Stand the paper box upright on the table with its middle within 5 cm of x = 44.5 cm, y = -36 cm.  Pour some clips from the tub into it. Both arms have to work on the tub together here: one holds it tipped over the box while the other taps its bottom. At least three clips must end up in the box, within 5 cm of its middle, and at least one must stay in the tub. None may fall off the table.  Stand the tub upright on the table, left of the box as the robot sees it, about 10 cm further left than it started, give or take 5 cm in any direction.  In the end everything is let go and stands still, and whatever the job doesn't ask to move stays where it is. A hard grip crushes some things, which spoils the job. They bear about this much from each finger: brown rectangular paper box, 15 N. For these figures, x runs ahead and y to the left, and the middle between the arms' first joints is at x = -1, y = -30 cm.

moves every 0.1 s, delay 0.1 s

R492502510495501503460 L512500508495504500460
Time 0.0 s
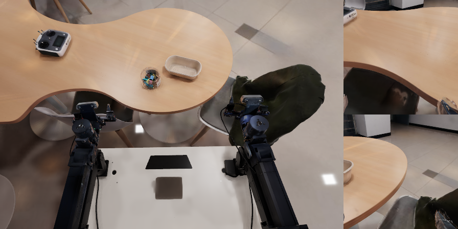C563 R571680364502513599600502498088 L416688361491526596600505508088

R484504520490502506460 L524499516490508500460
R481498526491504508460 L529490522491509500460
R481492529493505509470 L529486524492508499470
R486493523495504508483 L521490518494505499482
R485495522494504508494 L522493518493506499494
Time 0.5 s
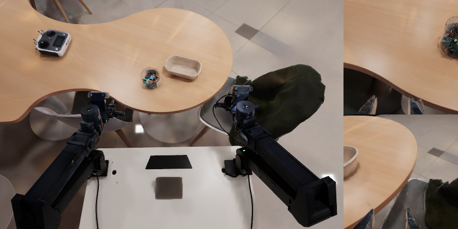C563 R562684373502533594600508495028 L428689368504544590600505493028

R482499525490504508500 L526494520490507500500
R484500521491504507500 L523494517492507500500
R485502521491504507500 L524497516491507499500
R483504524489504508500 L528499518488509500500
R484502520491503507500 L524497515490508499500
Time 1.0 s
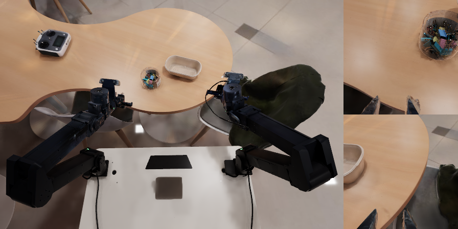C563 R554685383502548588598517488025 L439688377514558580598503480025

R482503520490502507500 L524497515490508500500
R479505523488502508500 L528499517487509500500
R482504519490502507500 L525499514489508500500
R482505518489502507500 L524499513489508500500
R480505522487503507500 L527499515487509500500
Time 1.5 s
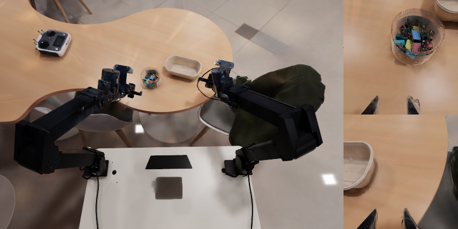C563 R545687394499563578595525481025 L452687386525571566594498467025

R482504519489502507500 L524498513490508500500
R484505516490502506500 L523500511490508500500
R484504516490502506500 L521500511490508501500
R485503516491502506500 L521499511491508500500
R489502511492502504500 L515499507492506500500
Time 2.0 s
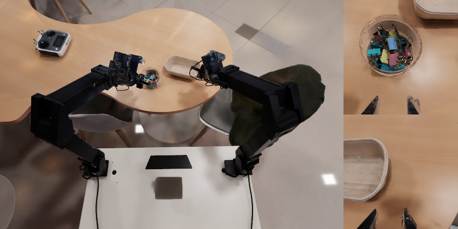C563 R537689403495575566592530473025 L463687394532581550590491457025

R492502509493501503500 L512499505494505500500
R493501508495501503500 L510499504495504501500
R494501507496501502500 L509499503495504501500
R495500505496501502500 L508499503496503500500
R495500505497501502500 L507499502497503500500
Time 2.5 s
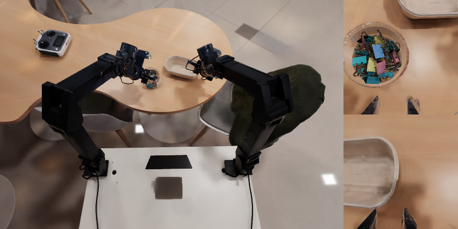C563 R533690408492580559590531469025 L468687397535585540587487452025

R495500505497501502500 L507498502497503500500
R495500505497501502500 L507498503497503500500
R496499504 L506498502497503500500
R498499502 L503499500
L501499499
